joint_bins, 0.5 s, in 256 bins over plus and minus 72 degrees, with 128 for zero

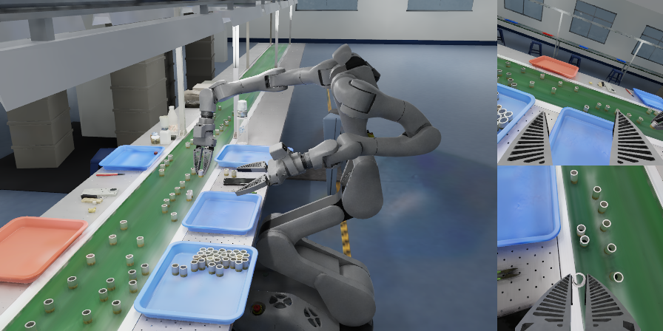R joints 6 -43 -84 -81 22 -41 63, 591 -124 80, 6 33 -94, 99 -15 1, 23. L joints 141 -17 -10 -167 -17 30 -12, 356 259 201, 94 0 -35, 11 -94 31, 118. Camera 108 1776 819, 13 -93 -34, -99 -14 0

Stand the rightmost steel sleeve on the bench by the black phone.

133 112 120 119 132 137 129 40 128 128 128 128 128 128 128 252
